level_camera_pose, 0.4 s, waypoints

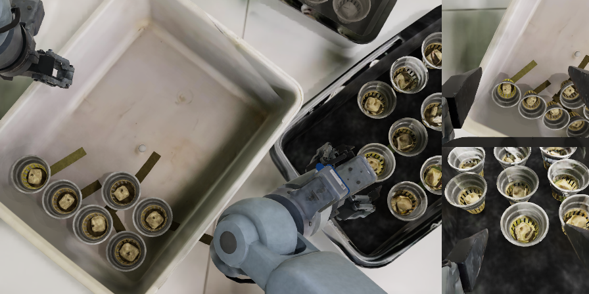R 216 1078 169, 59 71 39, 55 0 -84, 71. L -254 973 276, 0 100 4, 99 0 -15, 77. Camera 1189, 0 98 18, 100 0 0
R554770292559571539555500416071 L436743319500600504599500485077

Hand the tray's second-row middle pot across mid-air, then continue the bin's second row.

R560786296559571539555500416072 L436743319500600504599500485076
